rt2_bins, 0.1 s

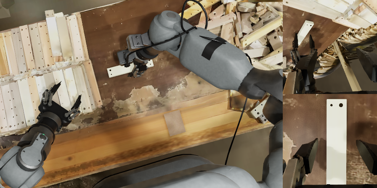R 429 -28 16, 1 38 -93, 100 0 1, 61. L 367 152 186, 64 -43 -63, 71 63 29, 61. Camera 136 4 1257, 15 -4 -99, -26 -96 0

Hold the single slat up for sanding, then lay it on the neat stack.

0 128 128 127 128 128 129 202 128 128 128 128 128 128 102
